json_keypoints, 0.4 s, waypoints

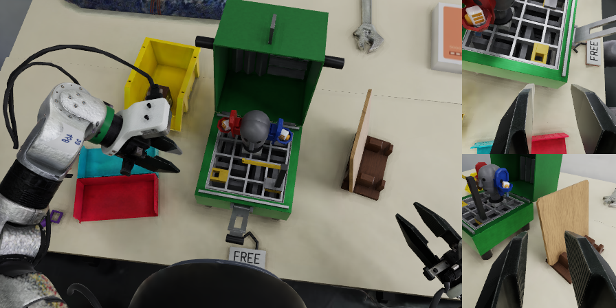R 232 -247 174, 81 56 -16, 57 -82 -1, 26. L 291 109 156, -2 -73 -69, -99 -10 14, 27. Camera 81 -3 683, 40 4 -92, 11 -99 0
{"right": {"points": [134.1, -313.7, 193.3, 218.6, -227.5, 174.2, 244.7, -265.6, 173.9]}, "left": {"points": [293.7, 195.7, 238.7, 267.5, 106.3, 159.5, 314.2, 111.0, 152.9]}}

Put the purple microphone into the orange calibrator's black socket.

{"right": {"points": [133.0, -312.3, 192.5, 218.7, -227.1, 174.0, 244.6, -266.0, 173.7]}, "left": {"points": [280.1, 232.7, 220.5, 249.5, 188.3, 110.6, 293.2, 205.8, 101.8]}}
